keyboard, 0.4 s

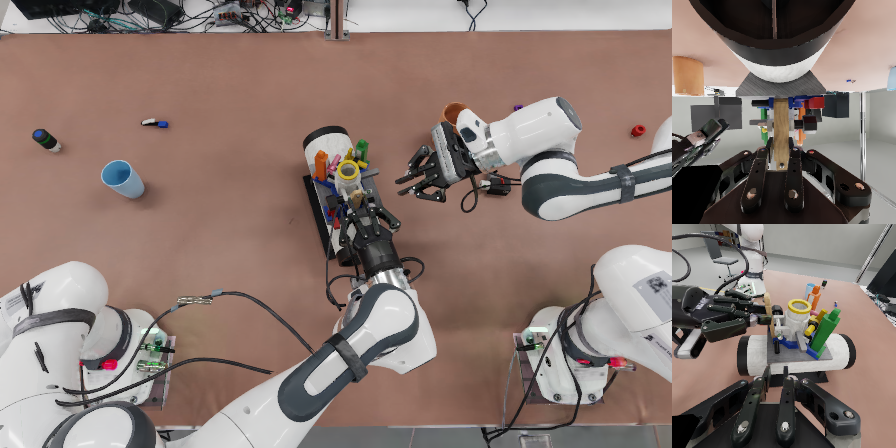R 150 818 399, -73 68 -7, -19 -11 98, 21. L 43 788 346, -28 13 95, -96 0 -28, 24. Camera 1038, 0 94 35, 100 0 0

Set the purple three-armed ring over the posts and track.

R> d51 r10 w14 k4 e9 l2 x1 L> a1 w3 k2 l1 x24
